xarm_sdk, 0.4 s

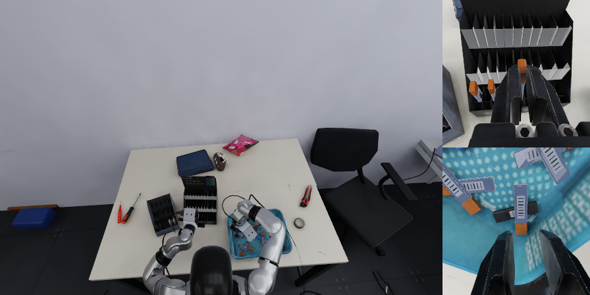R 267 -111 71, 1 0 -100, -61 79 0, 27. L 343 90 144, 90 -19 -39, -18 -98 4, 5. Camera -92 -32 1077, 67 -2 -75, -7 -100 -3
right.set_servo_cartesian([267.5, -110.9, 70.8, -179.8, 0.4, -142.3])
right.set_gripper_position(273)
left.set_servo_cartesian([342.5, 90.5, 143.7, 173.9, -66.8, -5.0])
left.set_gripper_position(56)

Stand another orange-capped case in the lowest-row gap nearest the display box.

right.set_servo_cartesian([265.6, -114.1, 68.8, -180.2, -0.6, -142.7])
right.set_gripper_position(285)
left.set_servo_cartesian([362.4, 97.0, 124.0, 180.0, -68.7, -5.9])
left.set_gripper_position(0)
